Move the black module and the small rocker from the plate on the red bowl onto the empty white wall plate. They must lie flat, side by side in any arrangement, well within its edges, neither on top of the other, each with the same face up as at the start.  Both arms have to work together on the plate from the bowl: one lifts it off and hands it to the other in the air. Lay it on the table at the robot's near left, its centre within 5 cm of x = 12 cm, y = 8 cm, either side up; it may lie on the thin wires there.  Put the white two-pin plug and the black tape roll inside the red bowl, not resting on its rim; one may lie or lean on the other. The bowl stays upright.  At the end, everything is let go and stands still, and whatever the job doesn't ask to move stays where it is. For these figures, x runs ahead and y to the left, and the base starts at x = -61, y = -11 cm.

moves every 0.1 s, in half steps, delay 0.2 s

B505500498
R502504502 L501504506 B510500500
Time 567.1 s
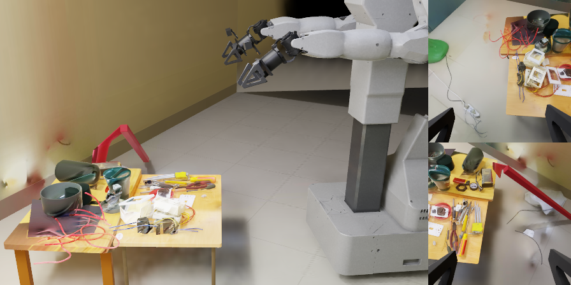C520 R511593777422563503492485599090e661557780 L522587628422560485492515599089e672558651 E500560

R502504502 L501504506 B515500500
L502502504 B518500500
B519500500
B520500500
B520501500
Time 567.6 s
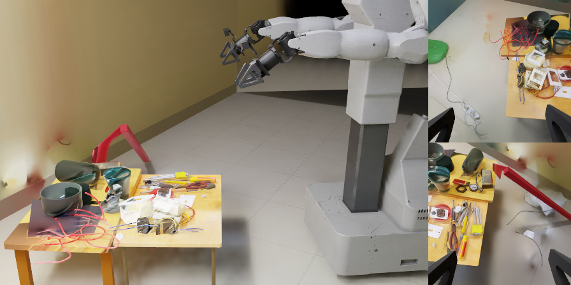C520 R508593777422563503492485599090e658557780 L519587628422560485492515599089e669558651 E500560

B520501500
B520501500
B520501500
B519501500
B519501500
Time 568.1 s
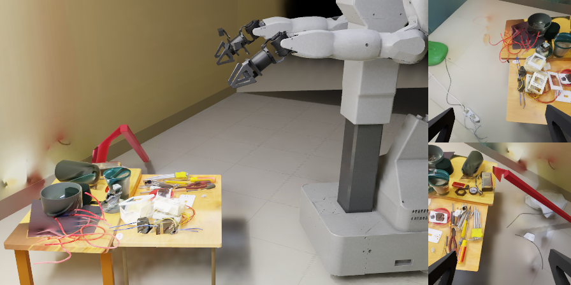C520 R502593776422563503492485599090e652557780 L513587628422560485492515599089e663558650 E500560

B519501500
B519501500
B520501500
B520501500
B520501500
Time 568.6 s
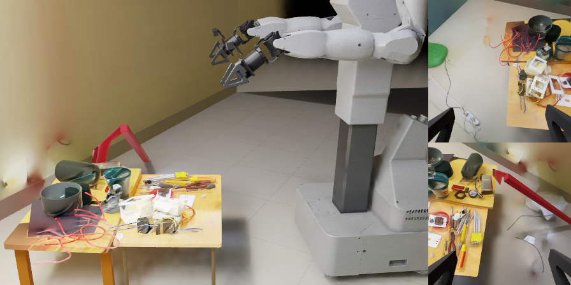C520 R496593776422563503492485599090e646557779 L507587627422560485492515599089e657558650 E500560

B520501500
B520501500
B520501500
B519501500
B519501500
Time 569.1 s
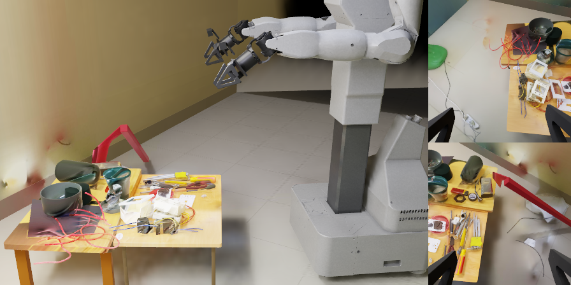C520 R489593775422563503492485599090e640557778 L500587626422560485492515599089e651558649 E500560

B519501500
B520501500
B520501500
B520501500
B520502500
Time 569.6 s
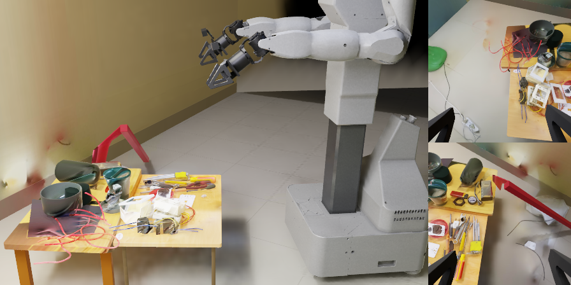C520 R483593774422563503492485599090e634557778 L494587626422560485492515599089e645558648 E500560

B519502500
B519502500
B519501500
B520501500
B520501500
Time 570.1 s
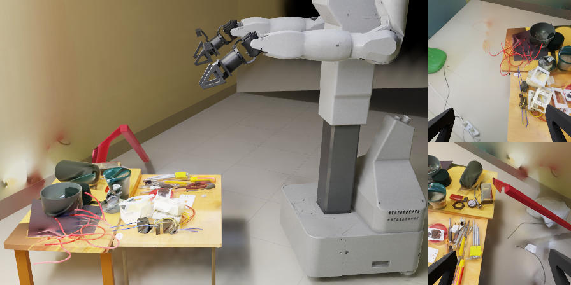C520 R477593774422563503492485599090e628557777 L488587625422560485492515599089e639558648 E500560

B520501500
B520501500
B520501500
B519501500
B519502500
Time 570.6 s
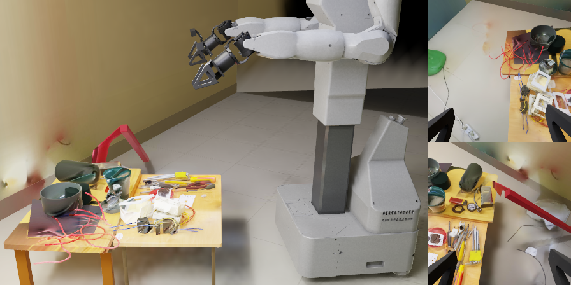C520 R471593773422563503492485599090e622557776 L482587624422560485492515599089e632558647 E500560

B519502500
B520502500
B520501500
B520501500
B520501500
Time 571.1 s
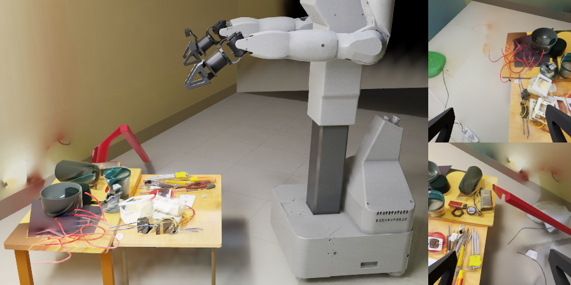C520 R465593772422563503492485599090e616557776 L476587624422560485492515599089e626558646 E500560

B520501500
B519501500
B519501500
B519501500
B520501500
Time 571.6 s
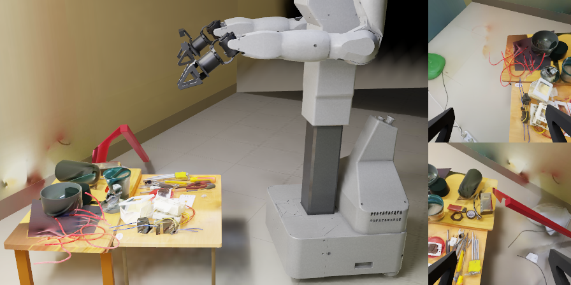C520 R459593772422563503492485599090e609557775 L470587623422560485492515599089e620558646 E500560

B520502500
B520502500
B520502500
B519501500
B519501500
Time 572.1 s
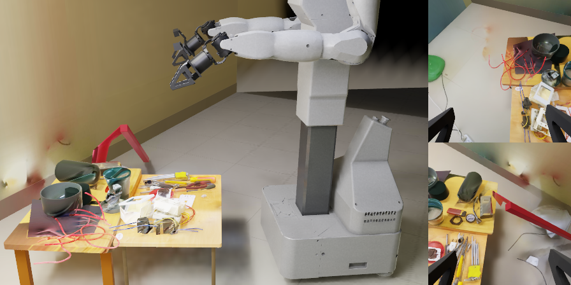C520 R453593771422563503492485599090e603557774 L464587622422560485492515599089e614558645 E500560

B519501500
B520501500
B520501500
B520501500
B520501500
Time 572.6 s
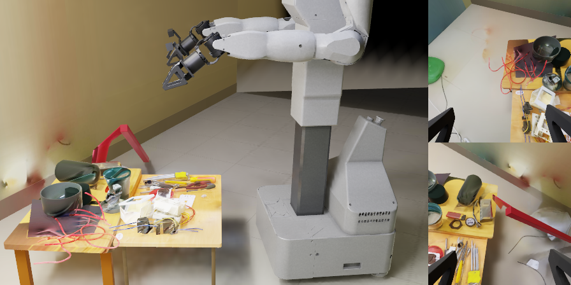C520 R447593770422563503492485599090e597557774 L458587622422560485492515599089e608558644 E500560

B520501500
B519502500
B519502500
B519502500
B520501500
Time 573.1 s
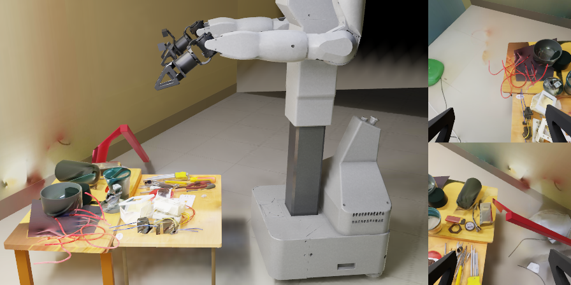C520 R440593770422563503492485599090e591557773 L451587621422560485492515599089e602558644 E500560

B520501500
B520501500
B520501500
B520501500
B519501500
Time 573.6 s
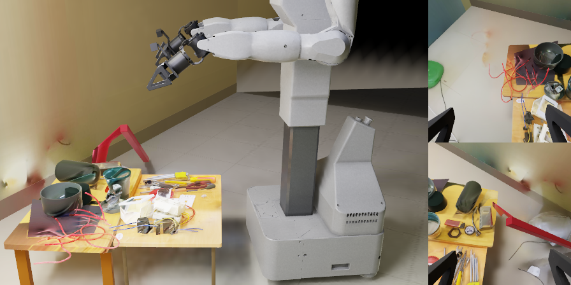C520 R434593769422563503492485599090e585557772 L445587620422560485492515599089e596558643 E500560

B519501500
B519501500
B520502500
B520502500
B520502500
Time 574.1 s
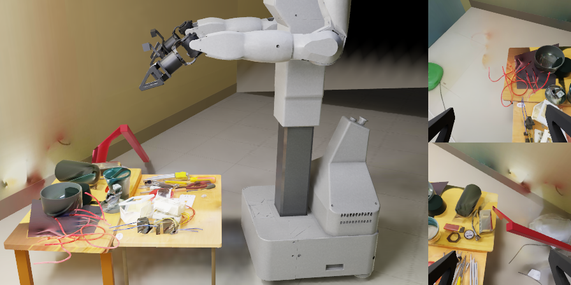C520 R428593768422563503492485599090e579557772 L439587620422560485492515599089e590558642 E500560

B520501500
B520501500
B519501500
B519501500
B519501500
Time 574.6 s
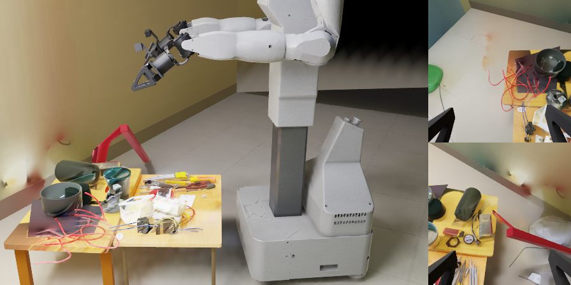C520 R422593768422563503492485599090e573557771 L433587619422560485492515599089e583558641 E500560

B520501500
B520501500
B520501500
B515501500
B510501500
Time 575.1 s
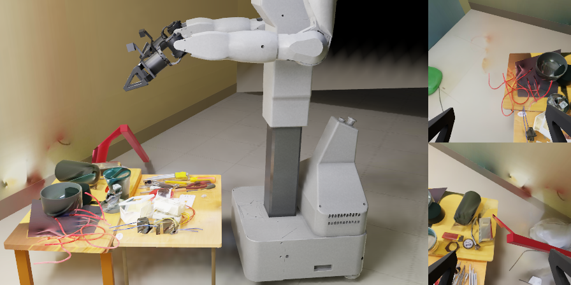C520 R416593767422563503492485599090e567557770 L427587618422560485492515599089e578558641 E500560

B505501500
hold
hold
hold
R500514500e500514500 L500514500e500514500
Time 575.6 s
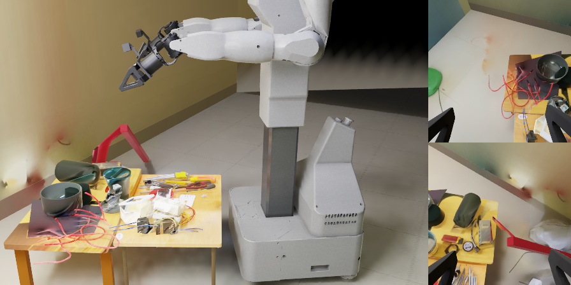C520 R413593767422563503492485599090e564558770 L424587618422560485492515599089e575558641 E500560

R500528500e500528500 L500530500e500528500
R500540500e500540500 L500540500e500540500
R500544500e500544500 L500544500e500544500
R500546500e500546500 L500546500e500546500
R500546500e500546500 L500546500e500546500
R500546500e500546500 L500546500e500546500
R500546500e500546500 L500544500e500546500
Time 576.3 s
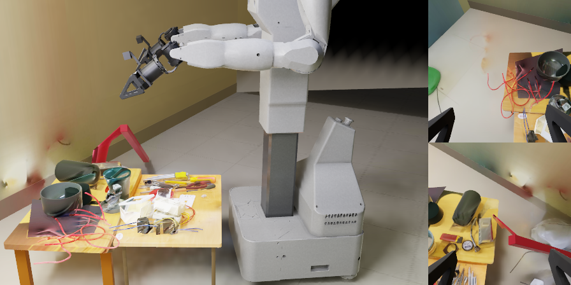C520 R413600767422563503492485599090e564565770 L424594618422560485492515599089e575565641 E500560

R500546500e500546500 L500546498e500546500
R500546500e500544500 L500546500e500544500
R500544500e500544500 L500546500e500544500
R500544500e500546500 L500544500e500546500
R500546500e500546500 L500544500e500546500
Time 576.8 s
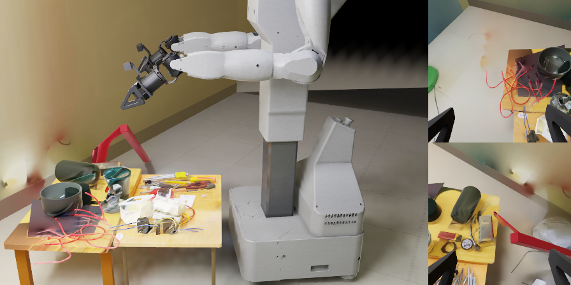C520 R413609767422563503492485599090e564574770 L424603618422560485492515599089e575574641 E500560

R500546500e500546500 L500546500e500546500
R500546500e500546500 L500546500e500546500
R500546500e500546500 L500546500e500546500
R500546500e500546500 L500546500e500546500
R500544500e500544500 L500546500e500544500
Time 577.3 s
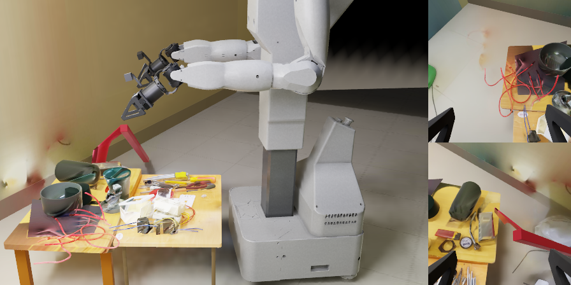C520 R413618767422563503492485599090e564582770 L424612618422560485492515599089e575582641 E500560

R500546500e500544500 L500546498e500544500
R500544502e500544500 L500544500e500544500
R500546500e500546500 L500544500e500546500
R500546500e500546500 L500546500e500546500
R500546500e500546500 L500546500e500546500
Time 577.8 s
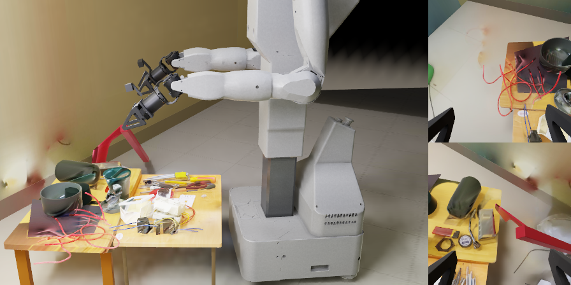C520 R413626767422563503492485599090e564591770 L424621618422560485492515599089e575591641 E500560

R500546500e500546500 L500546500e500546500
R500546500e500546500 L500544502e500546500
R500546500e500546500 L500544500e500546500
R500546500e500546500 L500546500e500546500
R500544500e500546500 L498546500e500546500
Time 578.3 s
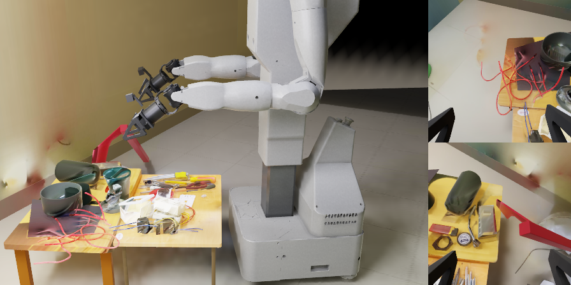C520 R413635767422563503492485599090e564600770 L424629618422560485492515599089e575600641 E500560

R500544500e500546500 L500546500e500546500
R500546500e500544500 L500544500e500544500
R500546498e500544500 L500546500e500544500
R500546500e500546500 L500546500e500546500
R500546500e500546500 L500546500e500546500
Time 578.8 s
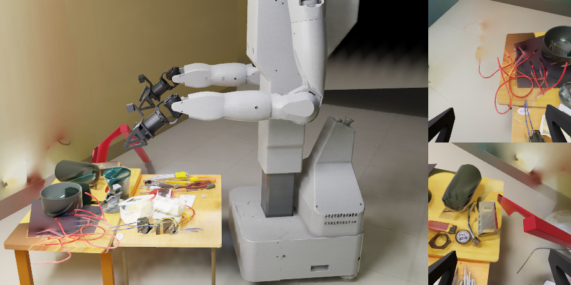C520 R413644767422563503492485599090e564609770 L424638618422560485492515599089e575609641 E500560

R500546500e500546500 L500546500e500546500
R500546500e500546500 L500544500e500546500
R500546500e500546500 L500544500e500546500
R500546500e500546500 L500546500e500546500
R500546500e500544500 L500546500e500544500
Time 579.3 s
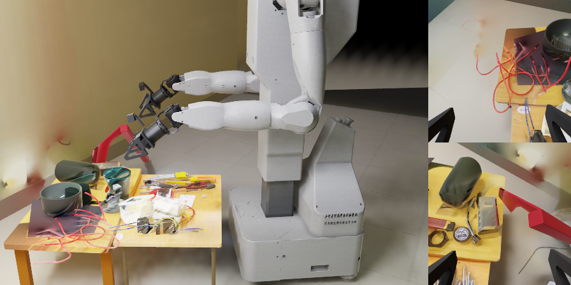C520 R413653767422563503492485599090e564617770 L424647618422560485492515599089e575617641 E500560

R500544500e500544500 L500546500e500544500
R500544500e500546500 L500546500e500546500
R500546500e500546500 L500546500e500546500
R500546500e500546500 L500546500e500546500
R500546500e500546500 L500544500e500546500
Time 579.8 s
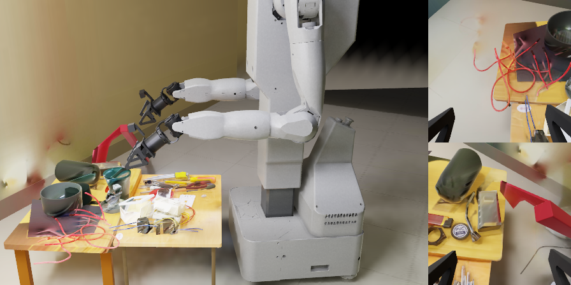C520 R413661767422563503492485599090e564626770 L424656618422560485492515599089e575626641 E500560

R500546500e500546500 L500544500e500546500
R500546502e500546500 L500546500e500546500
R500546500e500544500 L500546500e500544500
R500546500e500544500 L500546500e500544500
R500546500e500546500 L500544498e500546500
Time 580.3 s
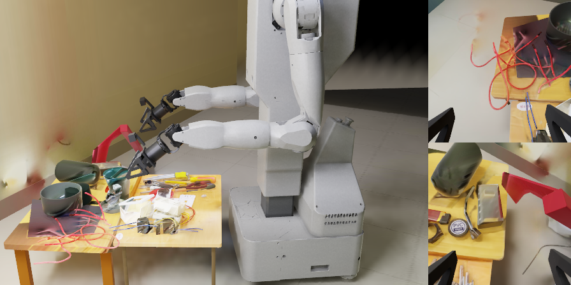C520 R413670767422563503492485599090e564635770 L424665618422560485492515599089e575635641 E500560

R500546500e500546500 L500544498e500546500
R500546500e500546500 L500546502e500546500
R500544500e500546500 L500546502e500546500
R500544500e500546500 L500546500e500546500
R500546502e500546500 L500546498e500546500
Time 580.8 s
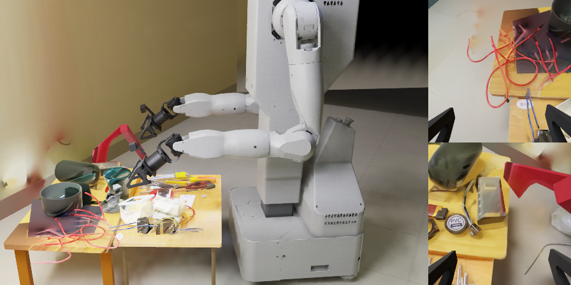C520 R413679767422563503492485599090e564644770 L424673618422560485492515599089e575644641 E500560

R500546500e500544500 L500546500e500544500
R500534500e500532500 L500534502e500532500
R500522500e500522500 L500520500e500522500
R500512500e500514500 L500510500e500514500
R500510500e500512500 L498510500e500512500
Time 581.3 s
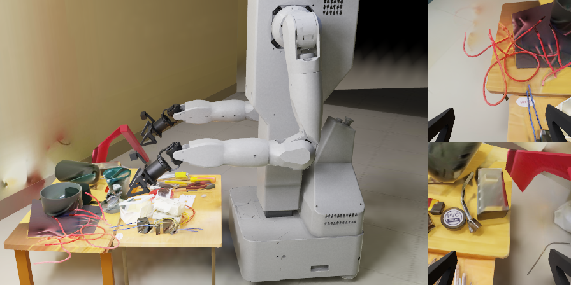C520 R413687767422563503492485599090e564651770 L424681618421560485492515599089e575651641 E500560

R500510500e500514502 L500510500e498514500
R500512500e500514502 L500512500e500514500
R500510502e500512500 L500510500e500512500
R500508500e500512500 L500508500e500512500
R500510500e500514500 L500510500e500514500
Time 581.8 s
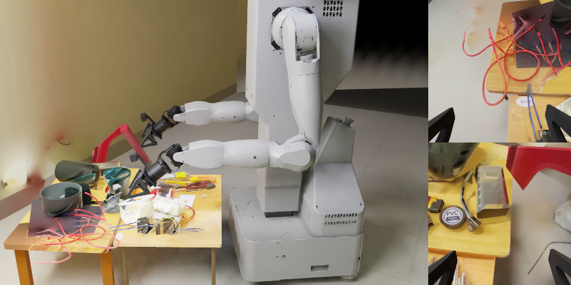C520 R413688767422563503492485599090e564653770 L424682618421560485492515599089e575653641 E500560

R500512500e500514500 L500510500e500514500
R500510500e500512500 L500510500e500512500
R500508500e500512500 L500508502e500512500
R500510502e500514502 L500508502e500514500
R500512500e500514500 L500512500e500514500
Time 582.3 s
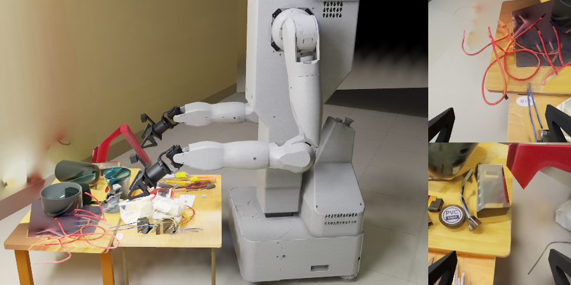C520 R413690767422563503492485599090e564654770 L424683618421560485492515599089e575654641 E500560

R500510500e500512500 L500510500e500512500
R500506500e500510500 L500506500e498510500
R502506500e500510502 L500504500e500510500
R502506500e500510500 L500504500e500510500
R500504502e500510500 Le498510500
Re500510500 L500504500e500510500
R500504500
R500504500 L500504500
R500504500 L500504502
R500504500 L500504500
R500504500 L500504500
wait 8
R503504494502496498500
R507506487504492496500
R515508471507484491500
R522512462512478485500
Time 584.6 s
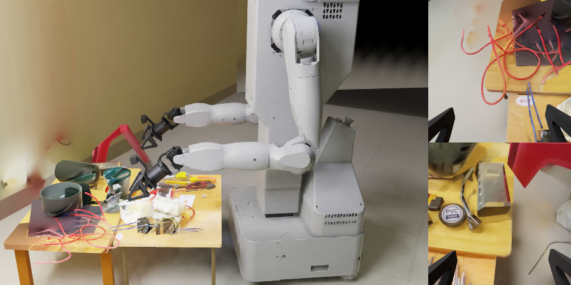C520 R413691766423563502490485598090e564654771 L424684618421560485492515599089e575655641 E500560

R523510456514472483495
R523506456516468483495
R522506458518468484495
R518502462518468486500
R518502460516468485500
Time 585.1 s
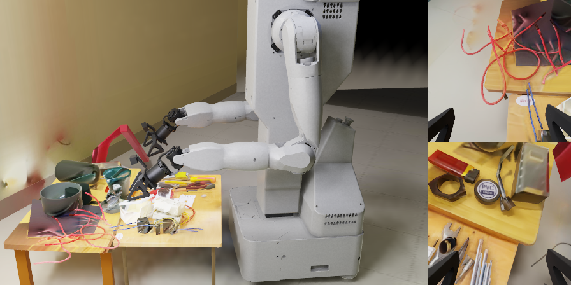C520 R421696753434575492465479591084e562653782 L424684618421560485492515599089e575655641 E500560

R518502462518468484500
R514502463518468484500
R512500463518468486500
R514502457516472485494e488520439
R529512433512468479494e477514453
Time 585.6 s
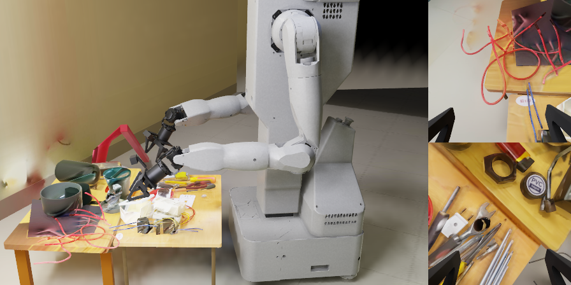C520 R427698742450585485435474572083e553649794 L424684618421560485492515599089e575655641 E500560

R531516427512464477494
R518506443514468483500
R503498468517470488500e440490512
R505502470517470488500
R512506457516470485500
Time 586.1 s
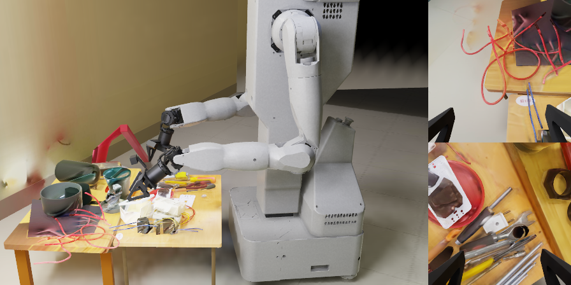C520 R435700726471594484413481546074e545649788 L424684618421560485492515599089e575655641 E500560

R517506451516468483500e443492484
R508504457516468485493e449496469
R509504447514470485493
R520512438512470483494
R511512449511474487500
